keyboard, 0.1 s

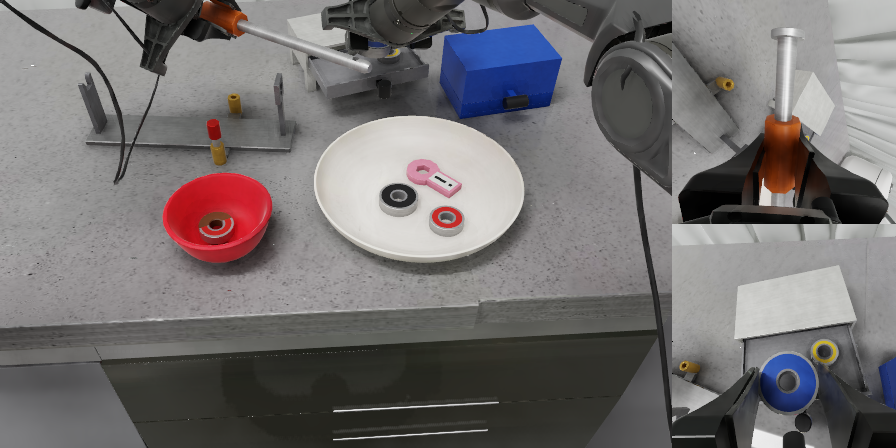R 34 380 669, -31 70 65, 95 18 26, 48. L -130 331 629, 41 70 58, 40 -71 58, 24. Camera 480, -2 72 69, 100 2 0

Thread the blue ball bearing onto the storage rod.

R> d7 r3 s6 e3 j3 x44 L> x24
